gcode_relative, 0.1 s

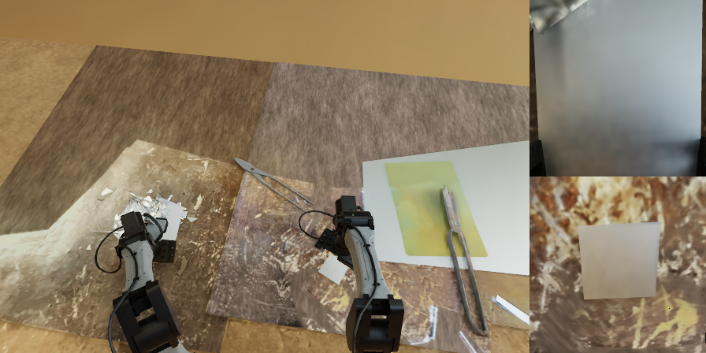R 384 -152 97, -1 -1 -100, -45 -89 1, 97. L 338 412 48, 29 7 -95, 10 -99 -4, 83. Camera -7 16 1099, 54 8 -84, 15 -99 0

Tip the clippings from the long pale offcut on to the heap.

T1 G91 G1 X0.0 Y0.0 Z0.0 A0.0 B0.0 C0.0 S98.0
T2 G91 G1 X-1.2 Y1.0 Z1.4 A-4.1 B-0.2 C0.1 S69.1
